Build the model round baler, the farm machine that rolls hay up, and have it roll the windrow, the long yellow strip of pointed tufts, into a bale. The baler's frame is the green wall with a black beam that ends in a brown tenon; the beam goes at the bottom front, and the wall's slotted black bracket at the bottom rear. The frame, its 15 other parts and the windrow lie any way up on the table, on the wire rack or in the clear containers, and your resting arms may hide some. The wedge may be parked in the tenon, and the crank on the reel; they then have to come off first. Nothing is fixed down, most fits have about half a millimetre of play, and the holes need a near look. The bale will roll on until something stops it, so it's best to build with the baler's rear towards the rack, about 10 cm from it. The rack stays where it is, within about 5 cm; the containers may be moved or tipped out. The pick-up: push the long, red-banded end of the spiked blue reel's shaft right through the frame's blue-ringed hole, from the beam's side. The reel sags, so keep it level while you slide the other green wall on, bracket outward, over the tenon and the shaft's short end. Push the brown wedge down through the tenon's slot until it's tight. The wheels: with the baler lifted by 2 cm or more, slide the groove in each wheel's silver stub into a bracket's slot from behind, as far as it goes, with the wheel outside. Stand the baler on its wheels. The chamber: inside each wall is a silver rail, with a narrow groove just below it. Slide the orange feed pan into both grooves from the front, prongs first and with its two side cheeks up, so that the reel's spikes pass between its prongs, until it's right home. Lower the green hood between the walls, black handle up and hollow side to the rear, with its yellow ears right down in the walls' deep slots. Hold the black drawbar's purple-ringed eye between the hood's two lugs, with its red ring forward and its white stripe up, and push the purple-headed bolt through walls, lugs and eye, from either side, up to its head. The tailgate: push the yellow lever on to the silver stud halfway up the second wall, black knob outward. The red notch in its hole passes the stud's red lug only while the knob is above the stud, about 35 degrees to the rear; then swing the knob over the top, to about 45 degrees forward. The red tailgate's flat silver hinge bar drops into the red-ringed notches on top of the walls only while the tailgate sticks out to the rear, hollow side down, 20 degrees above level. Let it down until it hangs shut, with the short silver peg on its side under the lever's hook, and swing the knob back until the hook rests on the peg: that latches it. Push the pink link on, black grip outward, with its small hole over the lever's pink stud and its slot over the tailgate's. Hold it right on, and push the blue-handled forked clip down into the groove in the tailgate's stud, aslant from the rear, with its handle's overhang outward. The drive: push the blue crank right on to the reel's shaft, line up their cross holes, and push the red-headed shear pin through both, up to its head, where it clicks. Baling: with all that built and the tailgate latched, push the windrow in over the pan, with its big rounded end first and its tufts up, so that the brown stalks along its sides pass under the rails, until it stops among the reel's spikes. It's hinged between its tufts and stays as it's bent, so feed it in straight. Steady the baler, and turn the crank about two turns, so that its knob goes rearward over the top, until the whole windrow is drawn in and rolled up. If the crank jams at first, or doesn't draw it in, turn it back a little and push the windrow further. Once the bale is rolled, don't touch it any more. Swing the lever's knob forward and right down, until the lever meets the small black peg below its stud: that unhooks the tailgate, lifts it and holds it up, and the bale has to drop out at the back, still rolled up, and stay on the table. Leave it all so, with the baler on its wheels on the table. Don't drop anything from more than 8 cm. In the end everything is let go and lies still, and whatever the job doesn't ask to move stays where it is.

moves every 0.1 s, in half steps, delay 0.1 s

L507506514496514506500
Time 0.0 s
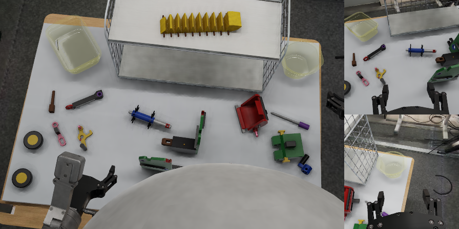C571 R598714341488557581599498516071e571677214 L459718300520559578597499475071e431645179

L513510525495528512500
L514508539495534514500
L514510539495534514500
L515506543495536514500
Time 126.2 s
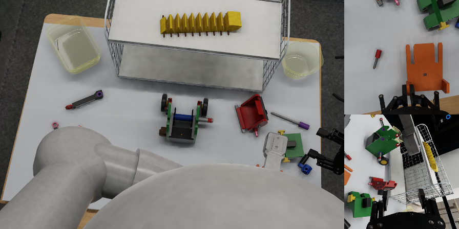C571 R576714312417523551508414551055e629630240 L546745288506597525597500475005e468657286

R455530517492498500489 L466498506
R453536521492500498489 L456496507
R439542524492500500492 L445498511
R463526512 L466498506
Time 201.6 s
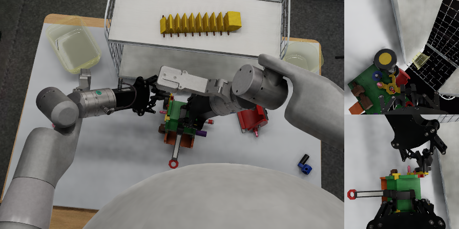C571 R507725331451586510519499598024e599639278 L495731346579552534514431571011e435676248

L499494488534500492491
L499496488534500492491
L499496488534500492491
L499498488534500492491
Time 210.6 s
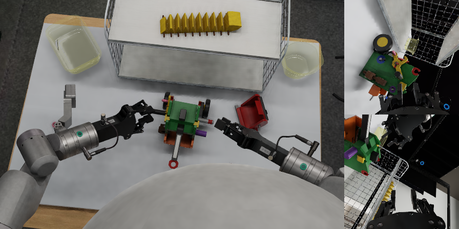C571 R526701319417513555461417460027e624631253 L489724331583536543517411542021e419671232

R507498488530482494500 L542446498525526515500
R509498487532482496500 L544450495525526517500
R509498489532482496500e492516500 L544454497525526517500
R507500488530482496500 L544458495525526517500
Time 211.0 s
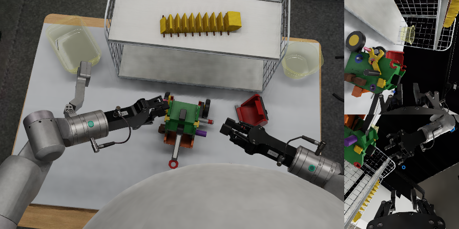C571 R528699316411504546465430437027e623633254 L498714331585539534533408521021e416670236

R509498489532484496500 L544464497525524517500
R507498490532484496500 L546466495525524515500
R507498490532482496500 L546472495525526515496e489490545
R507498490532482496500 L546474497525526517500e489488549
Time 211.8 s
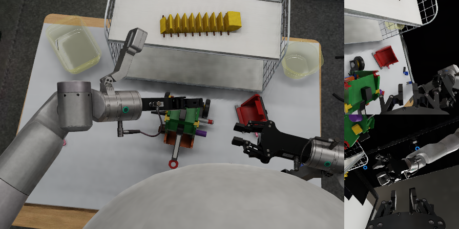C571 R533697311403493522481467407027e620636256 L515703330584550520554420474018e415667251

R558484457 L530496496517516509500e498488538
R559488452 L534500498519520513500e499484546
R559494452 L536506500523524517500
R538500470 L526502500515516509500
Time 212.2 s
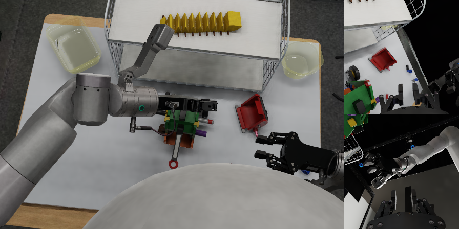C571 R544693303403492521482469407027e625632250 L522703329582554516555429455018e416665259

R513502487e507500480 L526508498515516509495
R500502494e503504488 L530518498521520515495
R500504496 L540518498523524517500
R500504496 L538522500525524517500
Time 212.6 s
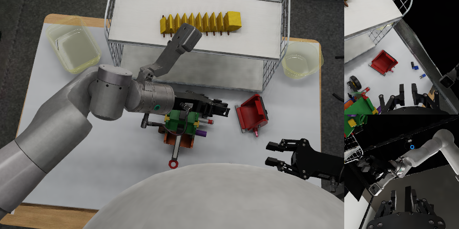C571 R547693301403493522482469407027e627631246 L528705329579560512554442439013e419664266

L536528500525524517500
L536534500523524517500
L534540500523524517500
L532546500525526517500
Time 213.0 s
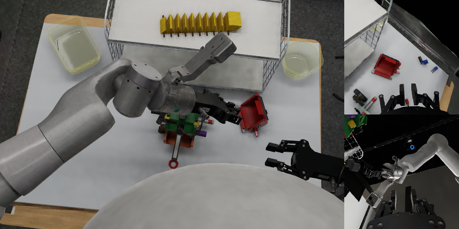C571 R547693300403493522482468407027e627631246 L535711329573567510547461421013e424661275

L528554500525526517500
L526558500525524517500
L520558501521522515500
L516554501517518513500
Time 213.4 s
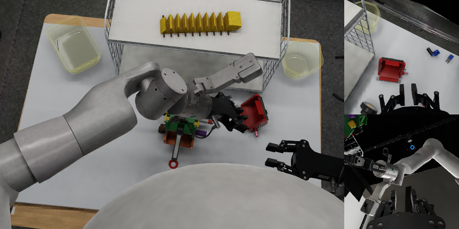C571 R547693300403493522481468407027e627631246 L541722329567573511535481408013e430659281

L512546503515514511500
L508524500508508506500
L504520500506506504500
L502524504508508506500
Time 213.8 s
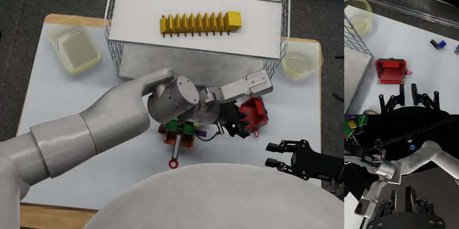C571 R547693300403493522481468407027e627631246 L543729329564576511528491404013e434658284

L504526500506508506500
L504518502504504504500
L502516502504504504500
L502514502504504504500
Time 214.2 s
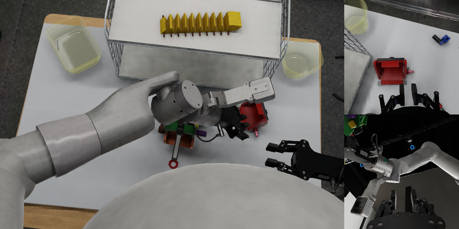C571 R547693300403493522482468407027e627631246 L544733329562577512523496403013e437658285

L502514502504504504500
L502514502
L502514500504504502500
L502508500
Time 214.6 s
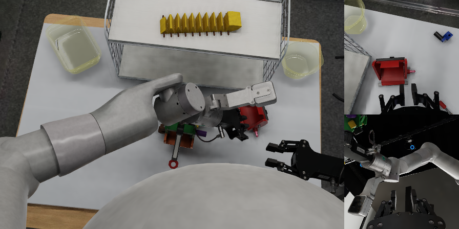C571 R547693300403493522482468407027e627631246 L544736329561578512521499402013e438658286

hold
hold
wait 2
L506512502
L514520503
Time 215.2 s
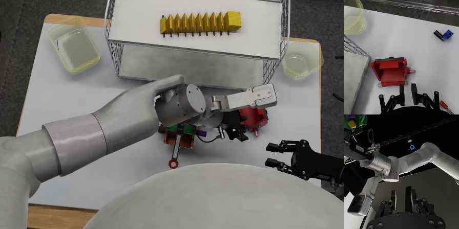C571 R547693300403493522482468407027e627631246 L544737329561578513520500402013e439658286

L520528503
L522532503
L522534501
L522532501498498502500
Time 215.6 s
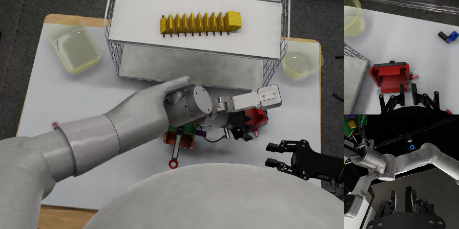C571 R547693300403493522482468407027e627631246 L548742331561578513520500402013e445659286

L520530501
L520528501
L516526499
L514520499
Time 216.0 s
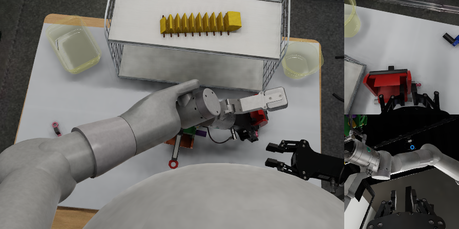C571 R547693300403493522482468407027e627631246 L553747331560579513521500402013e453660285

L508512500500500500487
L502504498500500500487
L498502498500500500495
hold
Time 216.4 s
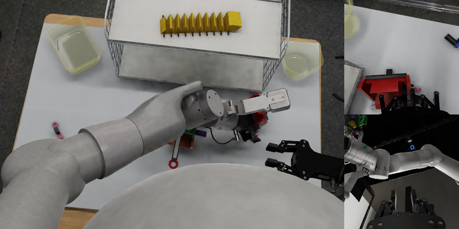C571 R547693300403493522482468407027e627631246 L554749332560579513521500402005e455660285

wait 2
L498494498
L500486498
L502460500
L502438504
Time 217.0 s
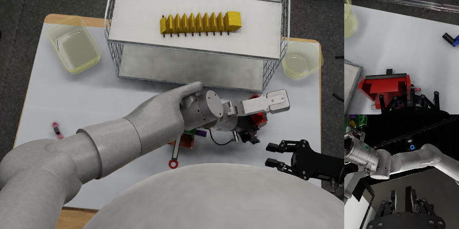C571 R547693300403493522482468407027e627631246 L553748330560579512520500402005e454660285

L502454508
L502482508
L502496504
L502496502
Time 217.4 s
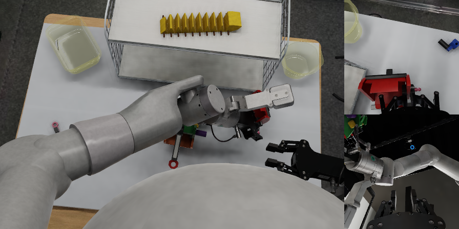C571 R547693300403493522482468407027e627631246 L554741331560579513520500402005e450659286

L502496502
L502496502
L500496502
L500498502
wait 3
L486474495498502492496
L471448488495502484496
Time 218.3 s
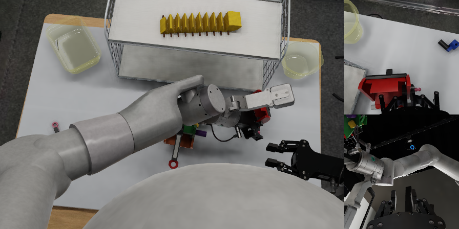C571 R547693300403493522482468407027e627631246 L554740331561578512520499402005e449659286

L471456492497502488496
L475458483497504486496
L471446478495506480496
L459442480493504480496
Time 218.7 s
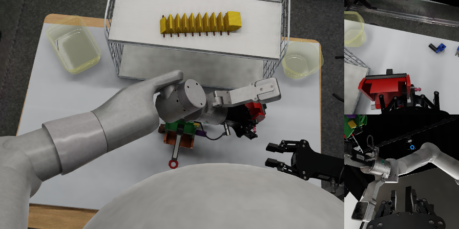C571 R547693300403493522482468407027e627631246 L548730329569572509518495402005e437657285

R491502513499496490500 L457444480493504480496
R481504523499492482500 L457446476495506476496
R480496533501492482500 L455450479495504476496
R480496537501490480500 L451454477493504476496
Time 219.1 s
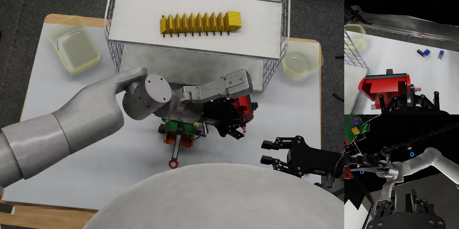C571 R545695303402501518482468407027e627629248 L540718325580560504514488402005e423655282

R476496541501488478500 L448454473493506474496
R478492537501490482500 L453464477493506478496e456498464
R476492539501490480500 L451470477493506476496e462502460
R474498542501488476500 L446470473492506472496
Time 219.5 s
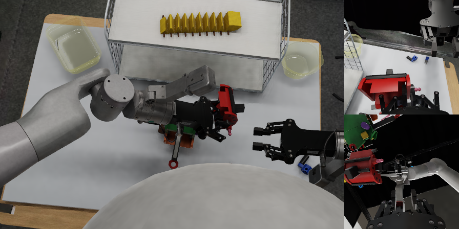C571 R541696309402517510485470406027e626625252 L530709321589545498507482402005e413653275

R478492535501490484500 L455486481493502480496
R478494533501490484495 L453494481493502480496
R478502531501488478495 L450492475493506476496
R478498531501490482500 L453502481493504482496
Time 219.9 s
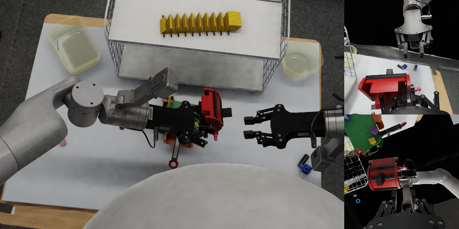C571 R537696315405531502488470405024e624623258 L521704316596528493499477403005e408653270

R477500525501492482500 L465504484493502484496
R477506521501492482500 L469506486495502484496
R475502517501490484500 L471508486495502488496
R481502513499492488500 L481506489498502492496
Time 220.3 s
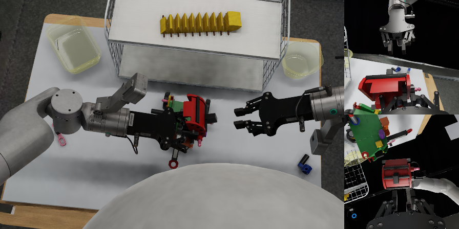C571 R533697320410543496490471405023e621621264 L513704313598517490495473404005e406654266

R484502509502496492500 L494502494
R488506505502496492500e492504508
R488506501500496492500
R484502503500496494500
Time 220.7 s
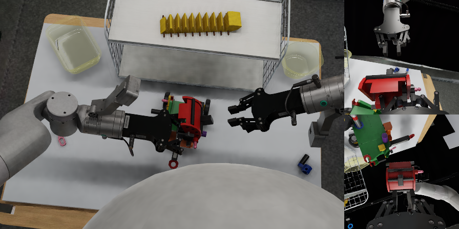C571 R531699321413550493492472404023e619620268 L512705313598514490494473404005e406655266

R486504501500496494500
R486504503500496492500
R490504503500496494500
R492498502
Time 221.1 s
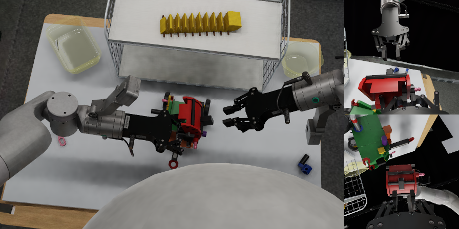C571 R528700321416554490493471404023e617620270 L512705312598514489493473404005e406655266

hold
hold
hold
R490508499502500498500
R478516499
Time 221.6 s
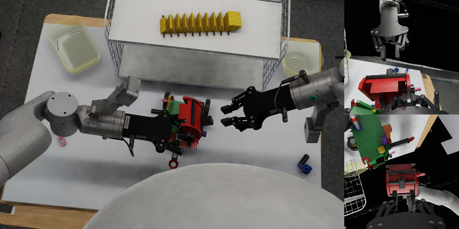C571 R527700322417554490493472404023e616620271 L512705312598514489493473404005e406655266

R480510497
R482510495500498498500
R484512499
R480512497
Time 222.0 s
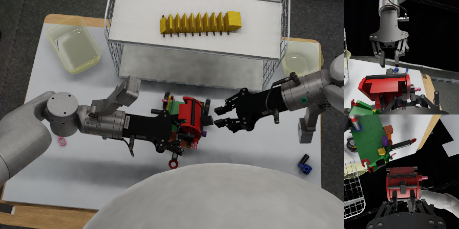C571 R524702322417556490493473404023e615621272 L512705312598514489493473404005e406655266

R484512497
R488510499
R490508499
R488508499
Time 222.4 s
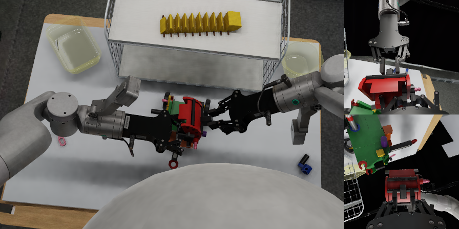C571 R521704321418556490494473404023e613622273 L512705312598514489493473404005e406655266

R488510499
R492506498500500500477
R496504498500500500477
R498502500500500500488
